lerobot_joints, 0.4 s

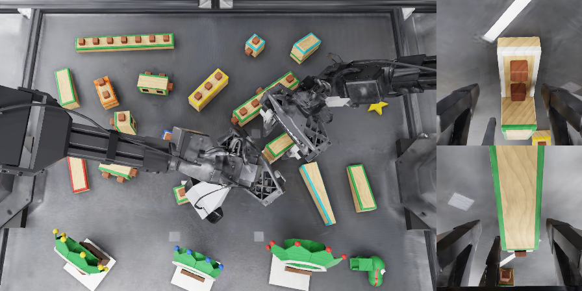R joints -23 7 38 26 37 101, 78 -124 41, -20 28 -94, -81 -59 0, 54. L joints -2 35 -6 24 43 126, 37 -90 30, 27 -34 -90, 80 60 1, 53. Camera -156 -1 806, 29 0 -96, 0 -100 0
{"right_j1.pos": -23.0, "right_j2.pos": 6.8, "right_j3.pos": 37.7, "right_j4.pos": 26.4, "right_j5.pos": 37.4, "right_j6.pos": 100.9, "right_grip.pos": 95, "left_j1.pos": -2.4, "left_j2.pos": 35.3, "left_j3.pos": -5.8, "left_j4.pos": 24.4, "left_j5.pos": 42.6, "left_j6.pos": 126.1, "left_grip.pos": 93}

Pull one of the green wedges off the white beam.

{"right_j1.pos": -22.6, "right_j2.pos": 7.4, "right_j3.pos": 38.1, "right_j4.pos": 26.5, "right_j5.pos": 37.0, "right_j6.pos": 100.3, "right_grip.pos": 83, "left_j1.pos": -1.8, "left_j2.pos": 36.5, "left_j3.pos": -5.9, "left_j4.pos": 24.4, "left_j5.pos": 42.5, "left_j6.pos": 126.2, "left_grip.pos": 82}
